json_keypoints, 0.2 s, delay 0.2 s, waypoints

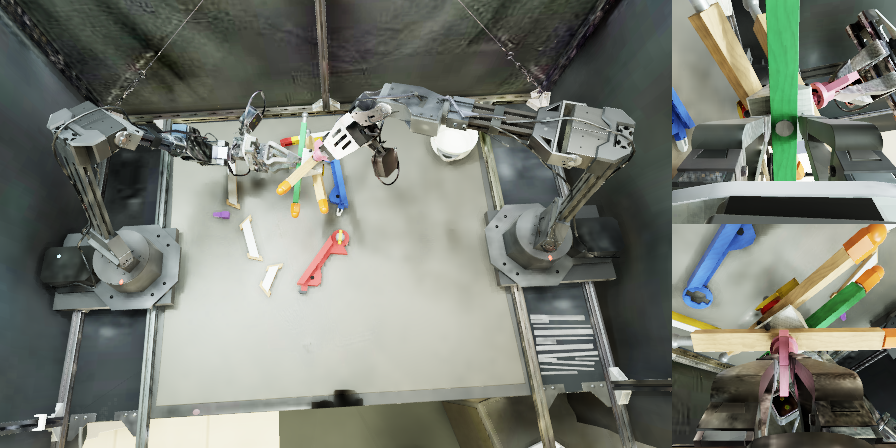R 182 6 214, 6 50 -86, -74 61 30, 7. L 191 72 153, -16 -99 4, -14 7 99, 20. Camera -283 1 1022, 34 -1 -94, -5 -100 -1
{"right": {"points": [174.5, -53.7, 317.7, 191.7, -1.8, 210.0, 171.9, 14.4, 218.0]}, "left": {"points": [210.2, 190.1, 147.8, 188.1, 73.1, 172.5, 193.8, 70.5, 133.3]}}

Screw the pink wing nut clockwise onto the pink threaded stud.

{"right": {"points": [171.1, -57.1, 324.1, 187.4, -1.6, 218.5, 172.6, 10.4, 224.4]}, "left": {"points": [210.4, 189.5, 147.8, 189.3, 71.9, 162.6, 192.2, 70.6, 142.8]}}
